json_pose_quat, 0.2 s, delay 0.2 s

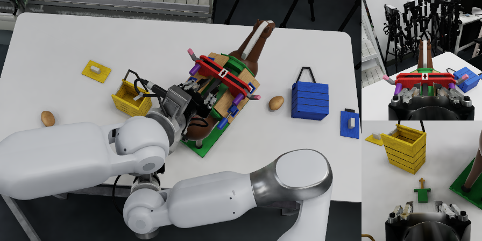R 471 65 43, 67 8 -74, 11 -99 -1, 41. L 569 -104 310, 70 -48 -54, -58 -82 -3, 25. Camera 184 -41 1081, 35 1 -94, 4 -100 0
{"right": {"position": [0.471, 0.065, 0.043], "rotation": [0.022, -0.930, -0.049, -0.363], "gripper": 0.041}, "left": {"position": [0.569, -0.104, 0.310], "rotation": [0.135, 0.834, -0.272, 0.461], "gripper": 0.025}}

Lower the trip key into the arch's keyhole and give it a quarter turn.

{"right": {"position": [0.477, 0.066, 0.038], "rotation": [0.021, -0.929, -0.051, -0.366], "gripper": 0.042}, "left": {"gripper": 0.027}}
